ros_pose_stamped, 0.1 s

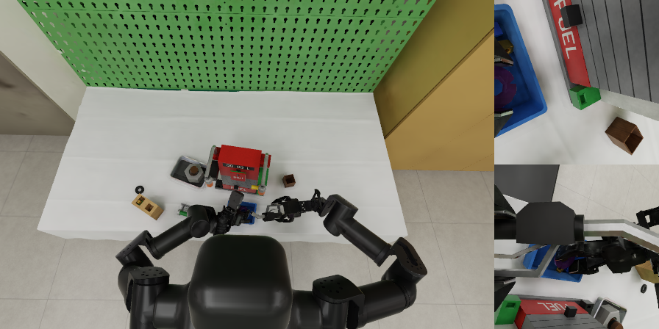R 352 -136 146, 1 72 -70, 97 17 19, 56. L 368 7 76, 48 -39 -78, -47 -87 15, 43. Camera 70 -6 1249, 42 0 -91, 5 -100 2
right_pose: {position: {x: 0.3522, y: -0.1359, z: 0.1462}, orientation: {x: -0.565, y: -0.727, z: -0.312, w: 0.233}}
right_gripper: {position: 0.0559}
left_pose: {position: {x: 0.3685, y: 0.0067, z: 0.0761}, orientation: {x: 0.922, y: -0.206, z: 0.293, w: 0.148}}
left_gripper: {position: 0.0433}

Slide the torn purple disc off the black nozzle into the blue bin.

right_pose: {position: {x: 0.3524, y: -0.1359, z: 0.1463}, orientation: {x: -0.566, y: -0.727, z: -0.312, w: 0.233}}
right_gripper: {position: 0.0147}
left_pose: {position: {x: 0.3662, y: 0.0040, z: 0.0652}, orientation: {x: 0.926, y: -0.204, z: 0.285, w: 0.141}}
left_gripper: {position: 0.0000}
